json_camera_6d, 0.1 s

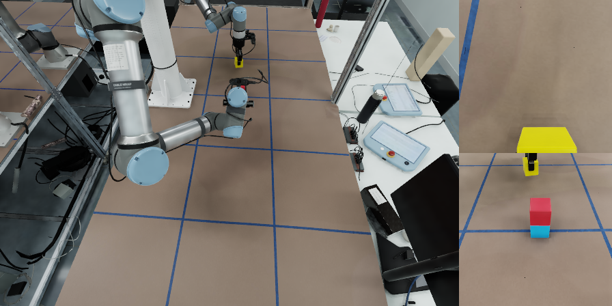R 46 -243 1194, 6 -10 99, 100 6 -5, 87. L 60 -614 1568, 1 56 83, 13 82 -56, 51. Camera 1012, -1 -57 -82
{"right": {"position": [0.046, -0.243, 1.194], "rotation": [0.054, -0.993, -0.101, 0.997, 0.059, -0.050], "gripper": 0.087}, "left": {"position": [0.060, -0.614, 1.568], "rotation": [0.992, -0.110, 0.067, 0.129, 0.818, -0.560], "gripper": 0.051}}

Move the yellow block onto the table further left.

{"right": {"position": [0.046, -0.243, 1.194], "rotation": [0.053, -0.994, -0.100, 0.997, 0.058, -0.049], "gripper": 0.088}, "left": {"position": [0.060, -0.605, 1.600], "rotation": [0.991, -0.114, 0.074, 0.136, 0.818, -0.559], "gripper": 0.011}}
